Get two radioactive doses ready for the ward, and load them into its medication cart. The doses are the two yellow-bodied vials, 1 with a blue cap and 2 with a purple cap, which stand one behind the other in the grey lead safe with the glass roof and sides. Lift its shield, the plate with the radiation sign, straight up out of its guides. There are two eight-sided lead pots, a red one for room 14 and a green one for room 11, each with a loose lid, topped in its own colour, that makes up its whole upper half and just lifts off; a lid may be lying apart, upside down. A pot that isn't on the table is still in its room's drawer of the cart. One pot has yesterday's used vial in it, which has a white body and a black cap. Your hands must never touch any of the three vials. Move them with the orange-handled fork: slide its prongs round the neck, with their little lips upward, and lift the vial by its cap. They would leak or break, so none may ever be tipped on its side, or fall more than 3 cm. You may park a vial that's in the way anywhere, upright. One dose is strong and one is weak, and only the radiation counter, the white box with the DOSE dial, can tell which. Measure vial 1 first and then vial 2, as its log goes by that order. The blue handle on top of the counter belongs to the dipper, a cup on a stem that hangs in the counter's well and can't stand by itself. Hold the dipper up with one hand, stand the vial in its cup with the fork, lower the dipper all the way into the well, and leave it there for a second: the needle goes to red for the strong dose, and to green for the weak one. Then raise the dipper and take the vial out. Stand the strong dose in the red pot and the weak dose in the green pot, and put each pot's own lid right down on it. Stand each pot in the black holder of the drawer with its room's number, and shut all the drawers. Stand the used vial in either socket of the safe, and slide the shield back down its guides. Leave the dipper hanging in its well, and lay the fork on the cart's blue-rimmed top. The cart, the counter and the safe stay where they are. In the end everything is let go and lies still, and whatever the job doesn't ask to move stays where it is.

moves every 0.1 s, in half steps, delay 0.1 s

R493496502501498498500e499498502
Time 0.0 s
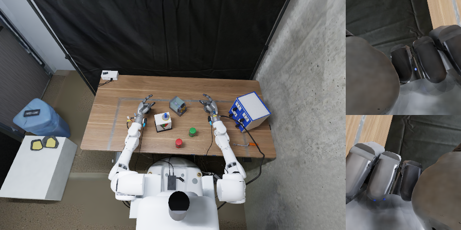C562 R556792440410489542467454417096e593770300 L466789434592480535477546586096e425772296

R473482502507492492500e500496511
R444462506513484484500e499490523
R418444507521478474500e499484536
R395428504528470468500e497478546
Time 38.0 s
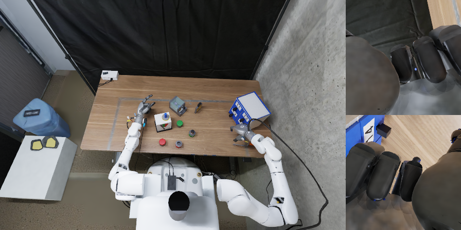C562 R612798370510600502509501400061e630739249 L466789434592480535477546586096e425772296

R575530495499512504500
R551520496499508504500
R551522496499508504500
R556524498500508504500
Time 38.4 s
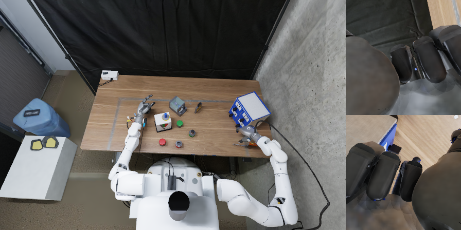C562 R623802369507600501503501400061e630739250 L466789434592480535477546586096e425772296

R572534496499510504500
R548524497499508504500
R548522497499508504500e497512514
R556526498500508504500e499512519
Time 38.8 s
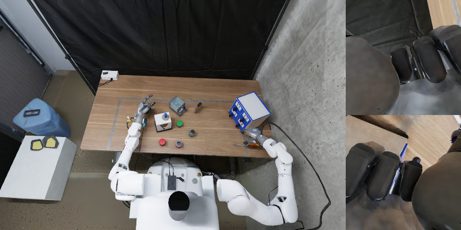C562 R634807368505600500498500400061e630739252 L466789434592480535477546586096e425772296

R566530500500510504500
R548522499499508502500
R539518500499506502500
R534516500
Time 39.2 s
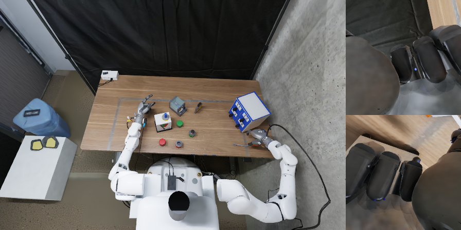C562 R643812367503600500493500400061e630740254 L466789434592480535477546586096e425772296

R537518499499504502500
R530512501499504502500
R523510501499504502500
R517508500
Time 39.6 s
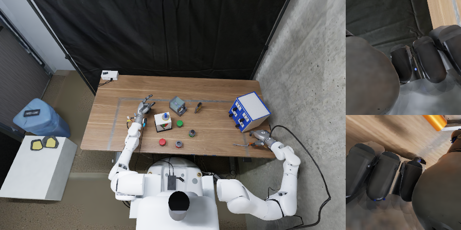C562 R649815367502600500491500400061e631740258 L466789434592480535477546586096e425772296

R514508501
R514506501499502502500
R514506501
R514504501501504503500
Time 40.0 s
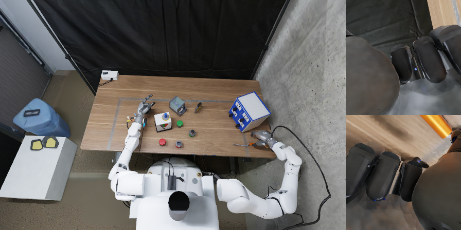C562 R653817367501600499489499401061e631740260 L466789434592480535477546586096e425772296

R508504501
R504502500
hold
hold
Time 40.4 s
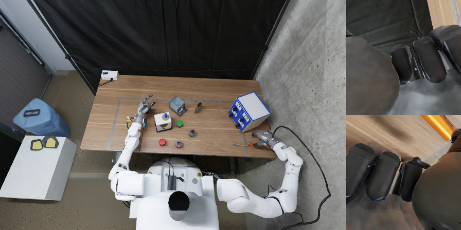C562 R655817367500600500488500401061e631740261 L466789434592480535477546586096e425772296

hold
hold
R504514489500500500473
R510524480500500500473
R511528477498500499489
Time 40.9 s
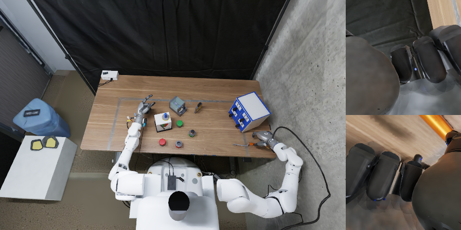C562 R655818366500600500488500401041e631740261 L466789434592480535477546586096e425772296

R509520482
R504518491
R501518496
R499518497
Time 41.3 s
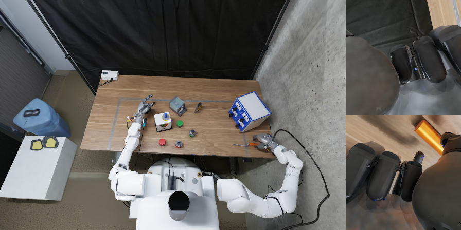C562 R657822364501600499488500401035e631741261 L466789434592480535477546586096e425772296

R498514499
R498516499
R499516502
R500510500
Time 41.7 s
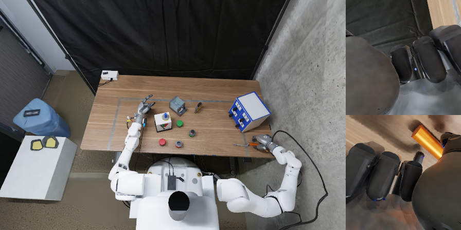C562 R657825363501600499488499401035e631741262 L466789434592480535477546586096e425772296

hold
hold
hold
R500500500502500501465
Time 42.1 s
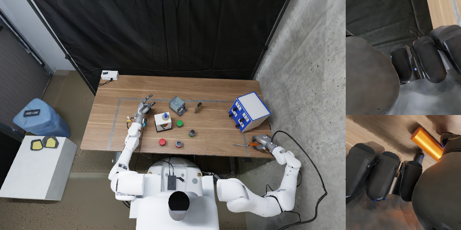C562 R657826364501600499488499401035e631742263 L466789434592480535477546586096e425772296

R500500500502500501465
R500500500500500500487
R500500500500500500487
R500500500500500500487
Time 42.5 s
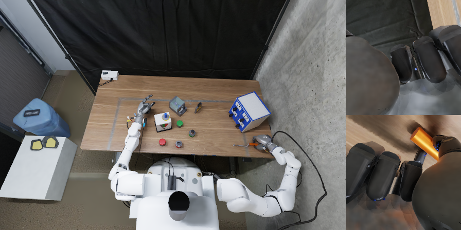C562 R657826364500600500488500401016e631742262 L466789434592480535477546586096e425772296

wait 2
R500480500
R500462500
R499444502
R502436501
R502458501
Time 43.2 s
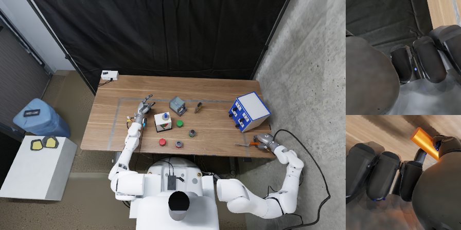C562 R656820363500600500488500401016e631740260 L466789434592480535477546586096e425772296

R502484501
hold
hold
hold
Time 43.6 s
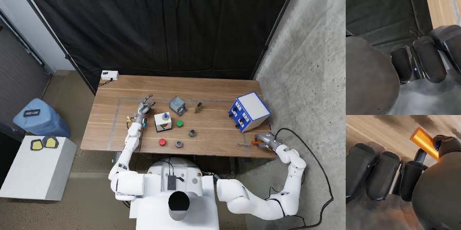C562 R656815363500600500488500401016e632739259 L466789434592480535477546586096e425772296

hold
R473488502504500500490 L517496505497508507460
R445478504506502500490 L536494508495516513460
R425476501508500501490 L543484510494520515470
R450488496 L527486508496514509487
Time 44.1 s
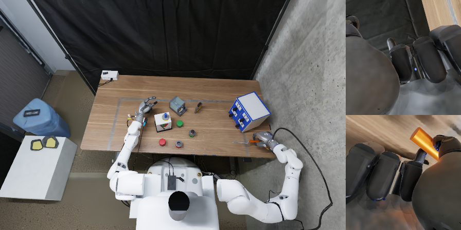C562 R650812365501600503487503401016e630740253 L470789435595486529480548586050e423770298

R452486496504500500490 L527486508498514510494
R444482500507502498490 L536490508495518513500
R424474502509500499490 L542486508493520517500
R451486498 L525484508497512512500
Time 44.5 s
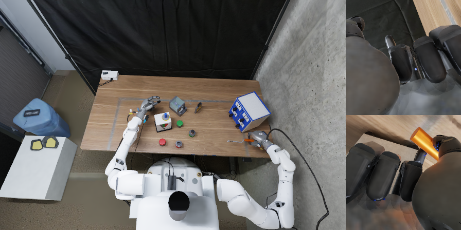C562 R639808365501600507487507401016e626743245 L477788436598495519486550586040e421767302

R452484501506500500490 L526486506498512510500
R445482504507502498490 L535492503493518512500
R425476505509502499490e463530468 L542486503494522515500
R450486502e473524481 L524484505498512510500
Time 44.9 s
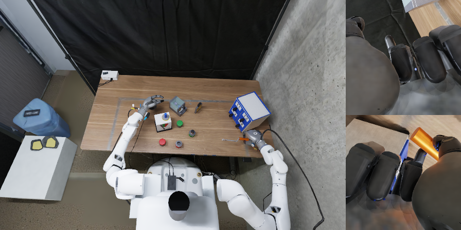C562 R631805366502599511486511402016e623746240 L482787437599503510490552585040e419764306

R450482506506500500490 L522486504498512510500
R444478512509502499490 L530492499494518515500
R424472513511500500490 L536484501493520517500
R448486506 L522484504496512509500
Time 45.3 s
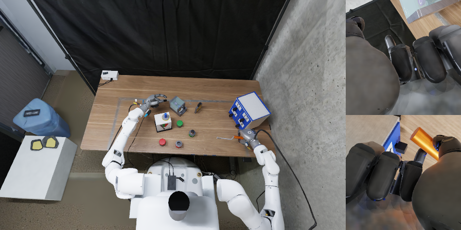C562 R619801368504599517485517403016e617750236 L489786436599513496496555583040e418759312

R450484506504500501490 L523486501496512509500
R444482510506502500490 L529494496494516515500
R424472518511500500490 L534486496493520517500
R448482512506498500490 L521484502498514510500
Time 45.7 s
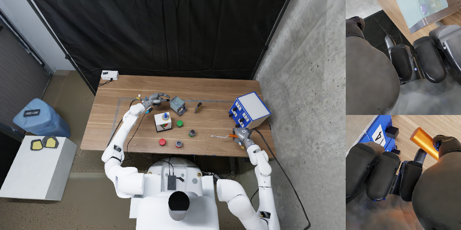C562 R608797369505598521484521404016e614753234 L494784435597521485500558581040e417755318

R450482513506500500490 L519486501498512510500
R444478517507502498490e472530506 L526492493495516513500
R423470521510500502490e467534508 L534486490494520515500
R449478516507500503490 L520486497496512509500
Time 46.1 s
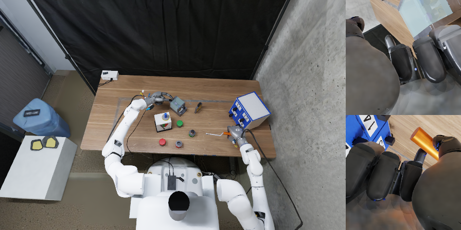C562 R598793372506597525484526405016e610757234 L499783434592528474504561579040e418750324

R450480517506500500490 L521488495496512509500
R444478521507500498490 L526492489495518513500
R425470527510498502490 L533486487494522515500
R450480517508500501490 L520486497496512509500
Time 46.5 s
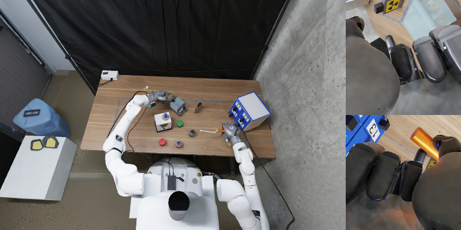C562 R588789376507595530483530406016e606761236 L503782432586534463507565576040e420745330

R450480519508500501490 L519486495496512509500
R443476525508502501490 L523492485494516515500
R426468531508500501490 L532486485493520517500
R449476521506498502490 L522486494496512509500
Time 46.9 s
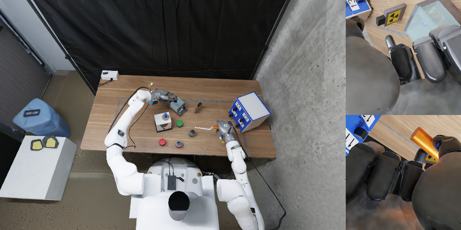C562 R580786379508594533482534408016e603764239 L507781429580539454509568573040e423740335

R448476523508498501490 L519486490496512509500
R445476530509502499490 L521492480495518513500
R427470534510500502490 L528486477494520515500
R448476523507498503490 L520488488496512509500
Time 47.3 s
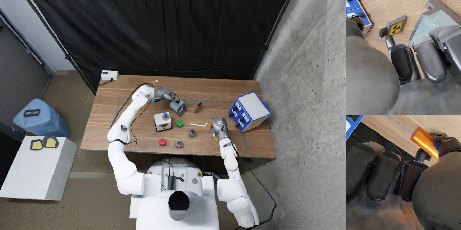C562 R571782384509592537482539410016e599769245 L511779426571543444511572569040e427735340

R450476523507498503490 L518490488496512509500
R446476533509502499490 L519492479495518513500
R432472538508500501490 L527486474494522515500
R451480526 L518488486496512509500
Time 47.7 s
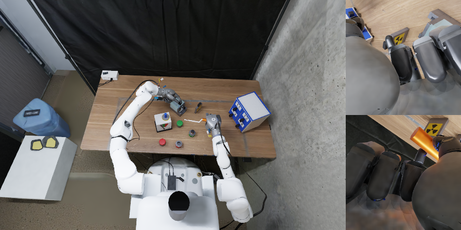C562 R561778389510590542481544412016e595773252 L514778422561546435512575565040e432729344

R455478527506500500490 L517490485496512509500
R448476533509502499490 L516492474494516515500
R430472537510498502490 L525486469494520515500
R453480527506498502490 L518488481498514510500
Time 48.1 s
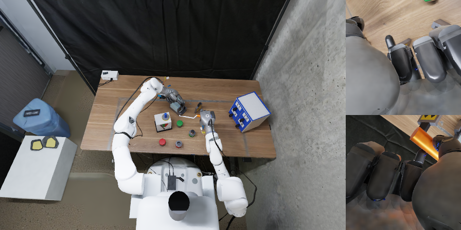C562 R550773395511588547481548414015e588777260 L518776416548548426513579559040e439724348

R479490511 L516490476497514512500
R496496505 L516492465494518515500
L522488466492520514500
L513492484496512509500e529466509
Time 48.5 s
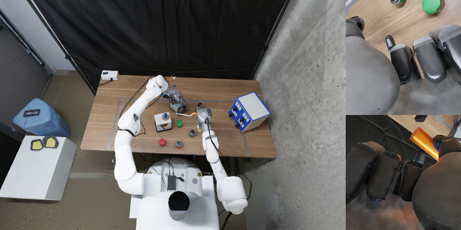C562 R546772397509587548481549415015e585778264 L521774410535548419512583555040e444719350

L510494487499508508500e519470507
L501498487500508511500
L507494483497510507500
L508494484498510506500
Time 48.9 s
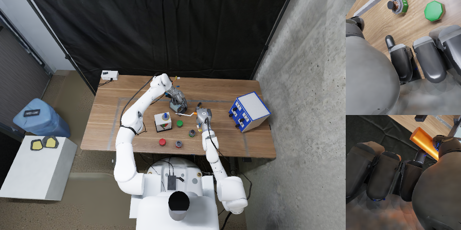C562 R546772398509587548481549415015e585778264 L523773407526548416511585552040e449714352

L507496488498508506500
L505496487498506506500
L507496488498506506500
L504498489498506506500e516476502
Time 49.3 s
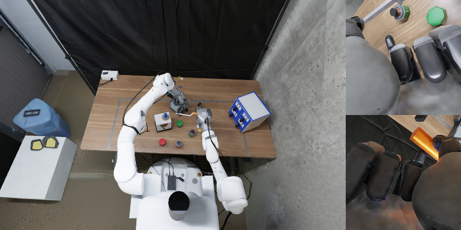C562 R546771398509587548481549415015e585778264 L524773404520547414511586550040e453712352

L505498493e510478502
L492502503504502506500
L496500505
hold
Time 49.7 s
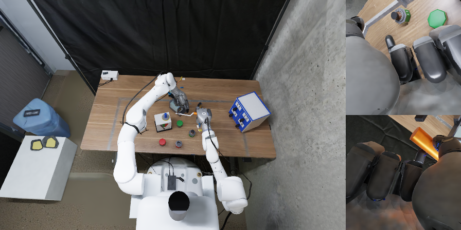C562 R546771398509587548481549415015e585778264 L525772403517547413511586549040e455709352

hold
hold
hold
L502504490497498501500
L504510484495498502500
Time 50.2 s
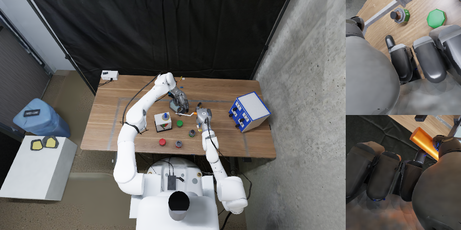C562 R546771398509587548481549415015e585778264 L525772403517547414510586549040e455709352

L502512484493498502500
L501512487
L501510486
L501510486e480492501
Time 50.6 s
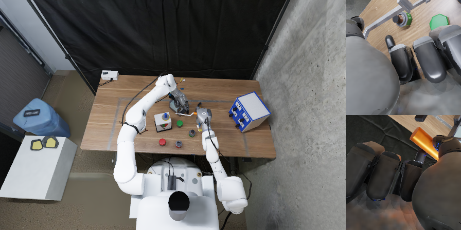C562 R546771398509587548481549415015e585778264 L526774400518545412509588547040e454710352

L500510485e480490501
L493512491
L495504496
hold
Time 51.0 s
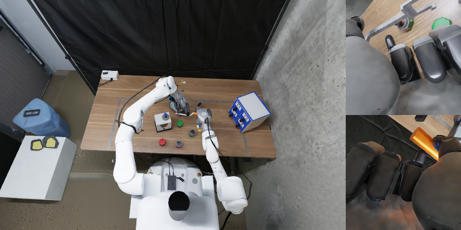C562 R546771398509587548481549415015e585778264 L526775397518544412509588546040e450709352

hold
hold
hold
L500502500500498500460
L500502500500498500460
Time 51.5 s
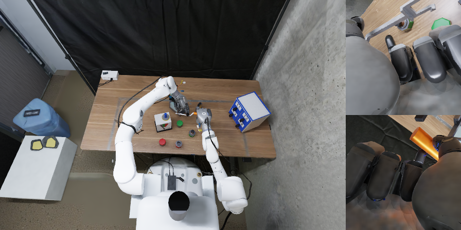C562 R546772398509587548481549415015e585778264 L526775397518544412509588546024e450709352

L500500500500500500493
hold
hold
hold
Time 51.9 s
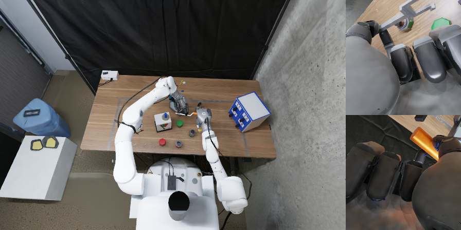C562 R546771398509587548481549415015e585778264 L526775397518545412509588547004e450709352

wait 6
R501500498500500500527
R501500498500500500527
R500500500500500500522
hold
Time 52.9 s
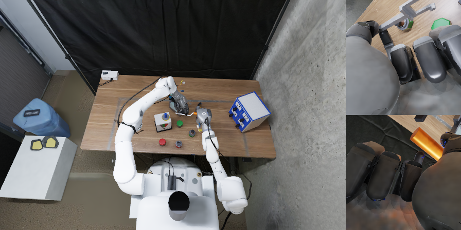C562 R546772397509587548481549415036e585778264 L526775397518544412509588546004e450709352

hold
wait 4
R499478487
R496460477499500504500
R494452476
